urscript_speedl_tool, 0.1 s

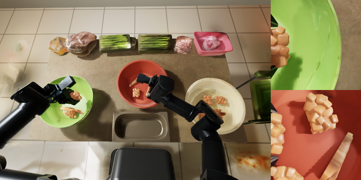R 80 926 349, -21 97 8, 35 0 94, 69. L -386 842 289, 29 93 21, 57 1 -82, 65. Camera 947, -2 93 37, 100 2 0

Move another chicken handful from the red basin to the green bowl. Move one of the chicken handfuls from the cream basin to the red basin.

speedl(in_tool([-0.001, 0.001, 0.003, 0.03, 0.00, 0.01]), a=5) # right
rq_move(63) # right
speedl(in_tool([-0.048, -0.001, 0.102, 0.02, 0.03, -0.15]), a=5) # left
rq_move(115) # left
